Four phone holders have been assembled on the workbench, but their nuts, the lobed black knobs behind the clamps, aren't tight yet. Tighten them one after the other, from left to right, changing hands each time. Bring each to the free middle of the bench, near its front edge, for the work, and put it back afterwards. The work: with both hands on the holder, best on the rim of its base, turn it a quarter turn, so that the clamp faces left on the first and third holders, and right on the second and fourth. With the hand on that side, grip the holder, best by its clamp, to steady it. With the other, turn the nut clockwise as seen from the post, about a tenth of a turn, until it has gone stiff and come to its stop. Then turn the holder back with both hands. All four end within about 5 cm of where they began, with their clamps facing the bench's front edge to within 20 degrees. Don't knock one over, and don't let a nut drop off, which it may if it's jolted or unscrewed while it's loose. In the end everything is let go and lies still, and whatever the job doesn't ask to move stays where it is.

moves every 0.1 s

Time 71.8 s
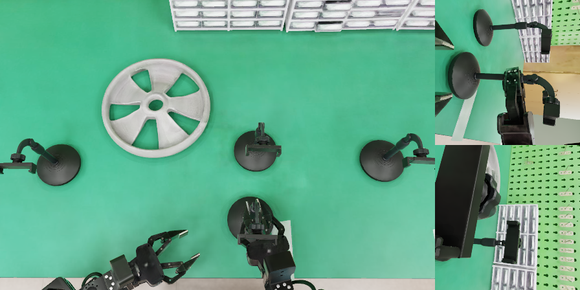C569 R521705294475517595597499525016e601677188 L492717275586517547548500412049e397664195

R448505475e466519492 L508501503
R463508481 L508501503500499500500
R473510486 L508501503
R487511492 L507501502
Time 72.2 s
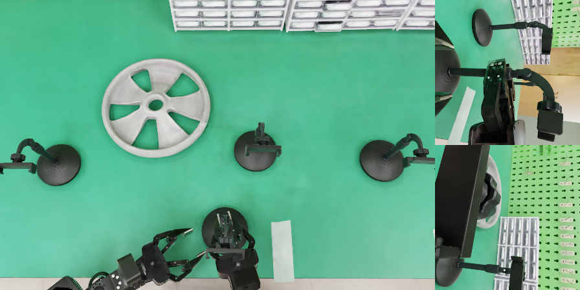C569 R508707289475517595597500525016e592682187 L495717276586518548549500413049e398665195

R493508495 L505500502500499500500
R498506497 L503500502
R497505497 L502500500
R497504497
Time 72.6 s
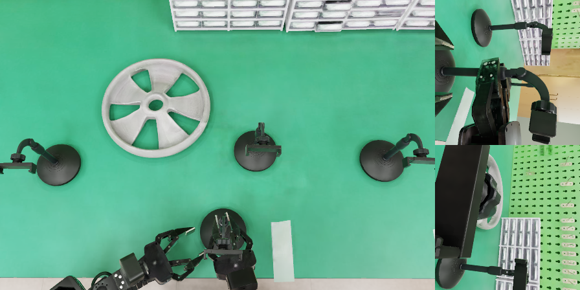C569 R507708288475517595597500525016e591682187 L496717277585517549550500413049e399666195

R497503496
R498503496
R498503496
R498503497
R498503497
R499503498
R499503498
R499502499
R500502499
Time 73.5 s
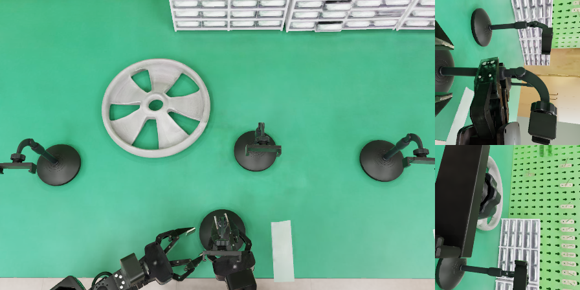C569 R506708288475517595597500526016e591682186 L496717277585518549550500413049e399666195

R500502499
R500502499
R500502499500500499520
R500502499500500499520
R501501500500500500516
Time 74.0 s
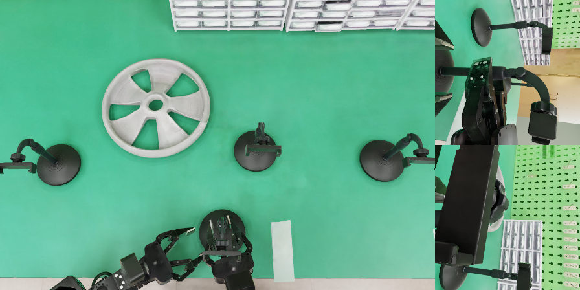C569 R506709287474518595596500527033e591682186 L496717277585518549550500413049e399666195

R502497503
R502497503
R502498503
R501498502
R500498501501495500515 L504500499500495500500
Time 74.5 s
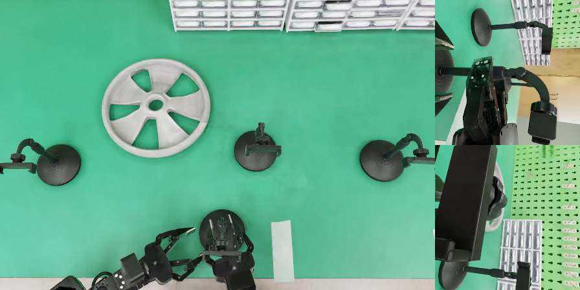C569 R506709287473518595596500528037e592682187 L496717277584518551552500414049e399666195

R499498501501489500515 L507501499500489500500
R499498500500477499511 L515501495500479499500
R497497498500467500500 L519502494500469499500
R502496500502464499500 L524502492499466498500
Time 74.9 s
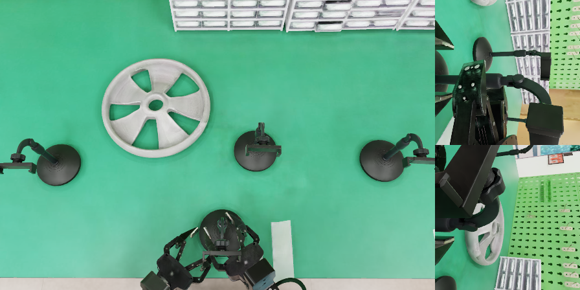C569 R504709286445518581583502556049e601676190 L499717278565517574575502434049e403671191

R502499500501463499500 L523503494498464498500
R502500501501462499500 L520502499499463498500
R503499502502462499500 L518502502499463498500
R503500503501464499500 L512505508499468498500
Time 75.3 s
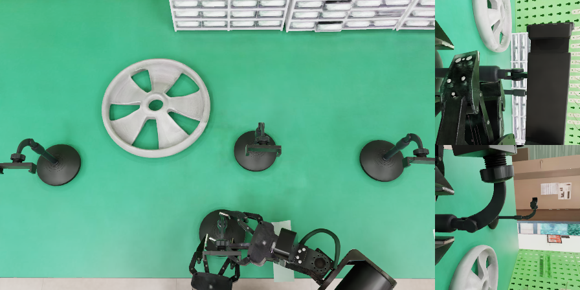C569 R503709283409517537538501593050e606669202 L506718279516516597599501483049e426685183

R501499503501466499500 L508505513499474499500e563516498
R499499504501476499500e473500528 L501506518499484500500
R499499505501486500500e478501519 L499506520499493499500
R499498503500494501500 L495504518
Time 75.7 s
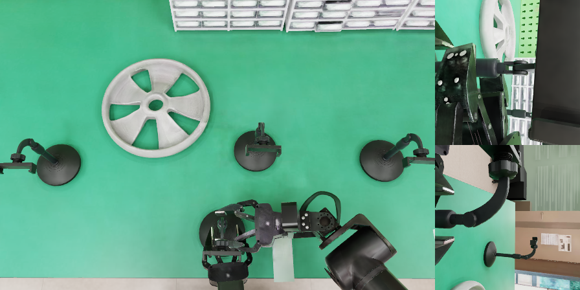C569 R504708283402517501501500600050e597668213 L509720285492517598600500508049e443689185

R499499503 L497501513
R499500499500499500460 L498501506500500500460e496498511
R499501498500499500460 L498501503500500500460e495499509
R499501499500500500469 L500500501500501501468
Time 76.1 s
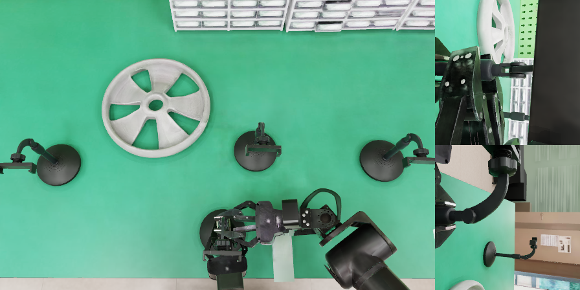C569 R504708284402517500500500600019e596668214 L508720288491517598600500509020e443689188

R498500499500500500488 L500501500500500500487
R498500499500500500492 L501501499500500500491
R498500499500500500492 L501501499500500500491
R499500499500499500492 L501501499500500500491
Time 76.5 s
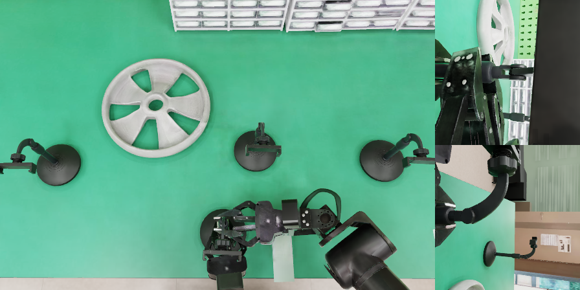C569 R504708284402517500500500600016e596668214 L508720288491517598600500509016e443688188

R499499499 L501500499
R499498499500500500490 L501499499
R499497500500506500490 L502497500500507500490
R499495501500511500490 L503496500500512500490e473495506
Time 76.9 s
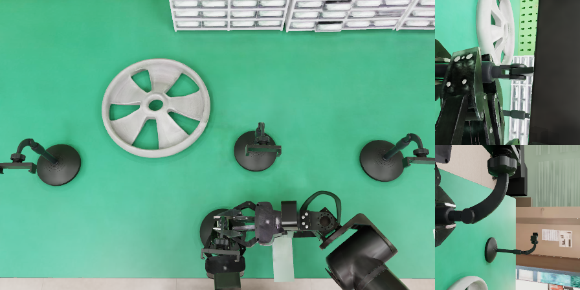C569 R503708284402518506506500600016e599668212 L508720288496518598600500504016e439688188

R500495500500520500490 L504496498500521500490e460490508
R501495502501527501490 L506495499501528500490
R501495500501530501490 L506496497501532500490
R502496500500531501490 L506496496501534500490
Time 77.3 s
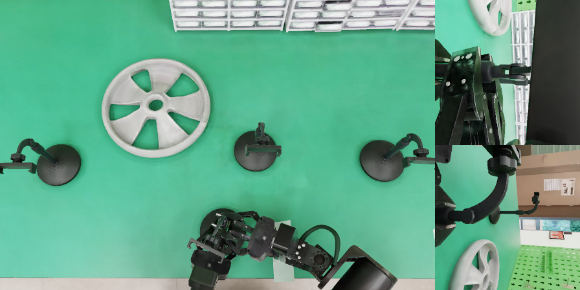C569 R504708286413519545546500589016e606670201 L509720288536518592593500464016e422682193

R502495500500532501490 L505495496501534500490
R502496500501532501490e490519467 L505496496501534500490
R502496501501532501490e480523469 L504496497501533500490
R502497501500533502490 L503497497501533500490
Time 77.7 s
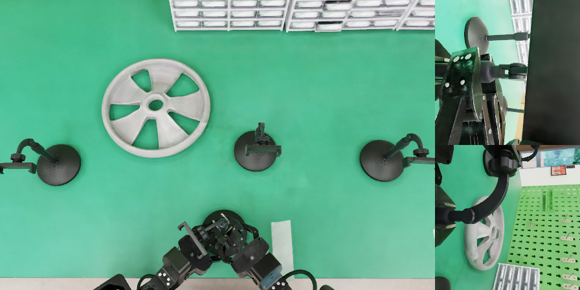C569 R506708287444519581582498558016e601676189 L511720286575518563564499423016e411674201

R502496501500533502490 L502496498501533500490
R502496502500533502490 L502496499502533500490
R502497502500530502490 L501498500502530500490e516498525
R502499502500527502490 L501500501501526500490
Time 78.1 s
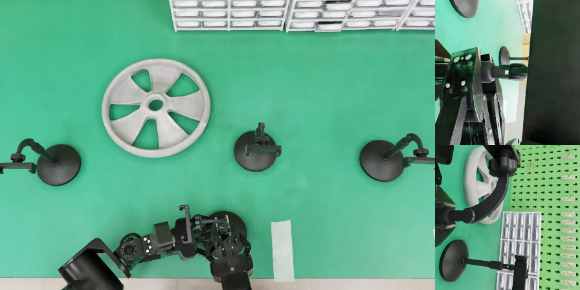C569 R507708287486518597599499515016e585685183 L512720283596518522522499402016e414671210

R501501502501519501490 L501501502501517500490
R499501502501511501490 L500502504501510500490
R499502501500505501490 L500502503501505500490
R498502501 L500503502
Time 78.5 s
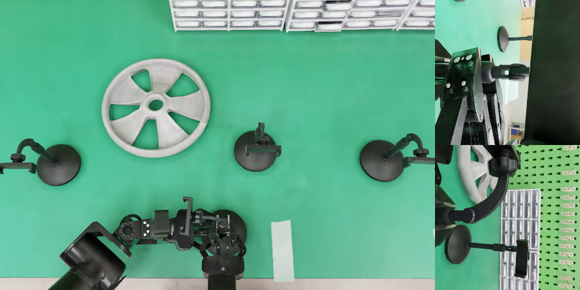C569 R508708288501517599600499500016e576687182 L512720284598517508508500400016e419672216

R498502500e503499505 L500502502
R498502499e503499505 L500502501
R498502499 L500502501
R498502499 L500502501
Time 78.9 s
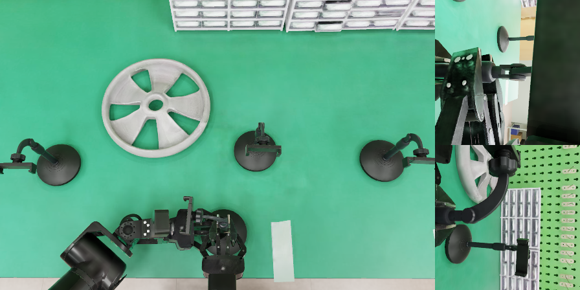C569 R508708288501517599600499499016e577687183 L512720284598517508508500400016e420672216

R497502499 L500502501
R497502499 L500502501
R498502499 L500502501
R498502499 L500502500
R498502499500499500517 L500502500500499500517
R498502499500499500517 L500502501500499500517
R499502499499499500514 L500501500500499500514
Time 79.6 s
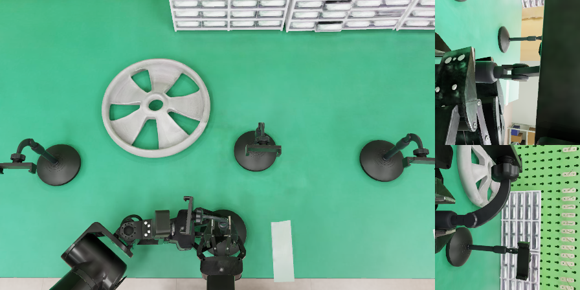C569 R507709287499518598600500501030e577687183 L512721284598517508508500400029e420672216

R502500501 L499500501500500500505
R503499501
R503500501 L499499502
L500498501
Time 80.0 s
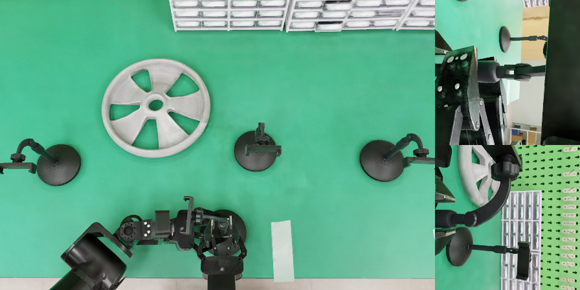C569 R507709287499518598600499501032e577687182 L512721284598518508508500400032e420672216

R501499496 L496496501
R501498491 L492494500
R501495483500497500512 L481489499500499500540
R500493477500493500512 L474486497500500500540
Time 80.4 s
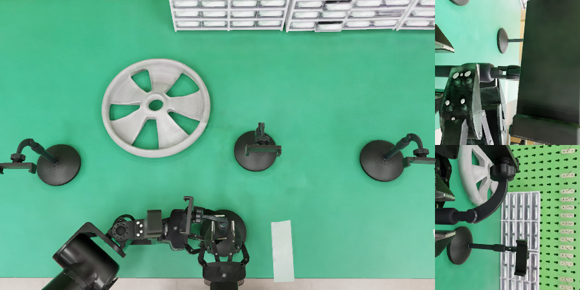C569 R508707283497517598600500503038e582685181 L507718283598517508508500400052e415670214

R502488479500483500508 L466482497500500500540
R504484482500475500500 L462478496500500500535
R511478492501469499500 L465472497500501500524
R512474500501465499500 L471469498501503499513
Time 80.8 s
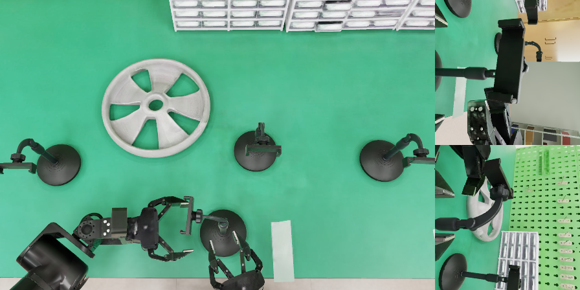C569 R508701277458519589591502542043e602677181 L494708282598516507507500400094e404663211

R515471507502464498500 L480462501502504497500
R514472509503464497500 L484457504503504497500
R512474511506466493500 L490459504503504497500
R510478513509468490500 L492464504502504497500
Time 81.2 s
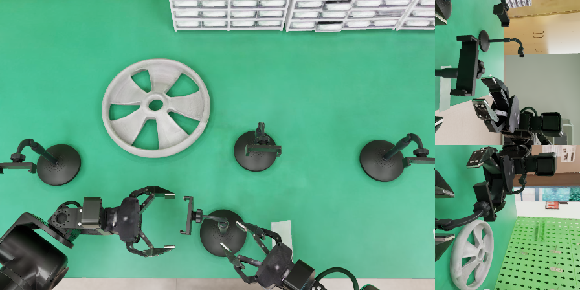C569 R511691277419520555556495583043e619661191 L488693283599512502502502400096e398657211

R505481512513469487500 L495477502501503498500
R503483513517471485500 L496486503
R496487511517474487500 L498494501
R490489511516477490500 L499497500e501503498
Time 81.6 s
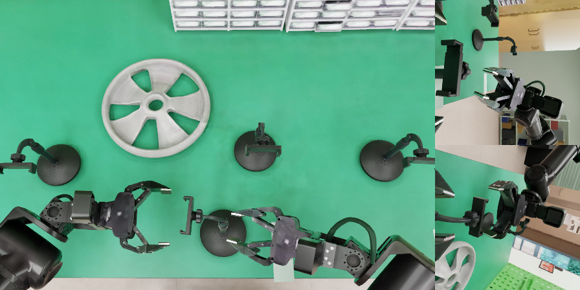C569 R511686280408528527518471594043e620656201 L487688284599510500500503400096e397655211

R484495509511484494500 Le502504498
R482499508508490496500
R484502503504495498500
R488502503
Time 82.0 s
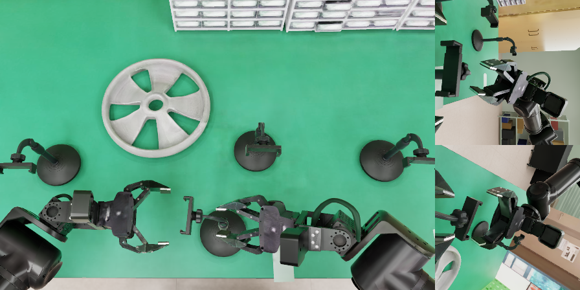C569 R505685282406531514500459591043e613657210 L486687284599510501500503400096e397656210

R494503501
R497502500
hold
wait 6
R498501501 L504500501501502500500
